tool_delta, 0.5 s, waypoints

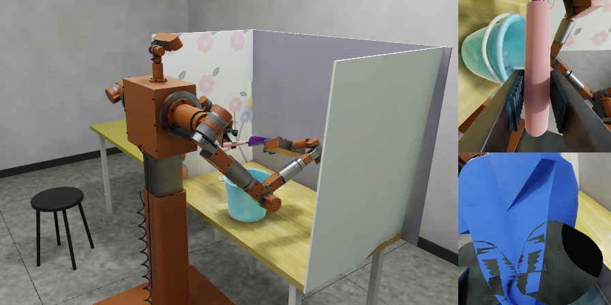R 182 654 1811, -54 40 74, 83 37 42, 28. L 19 627 1835, 39 37 -84, 10 -93 -36, 22. Camera 905, 0 34 94, 100 0 0

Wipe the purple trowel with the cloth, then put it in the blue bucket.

R519499524500500499472 L502501499500500500478
